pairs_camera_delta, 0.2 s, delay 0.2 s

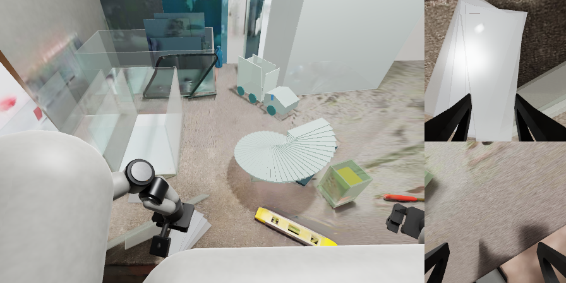R 505 228 535, 24 38 89, 85 37 -39, 89. L -100 254 629, 6 70 71, -97 -12 20, 43. Base. Camera 650, -2 -70 -71

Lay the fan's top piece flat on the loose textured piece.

R: position x=+0 y=+0 z=+0 | L: position x=-3 y=-1 z=-7 rotation rx=-0.7 ry=-0.6 rz=-0.7 grip=-15 | base forward=+0 left=+0 turn_left=+0.0
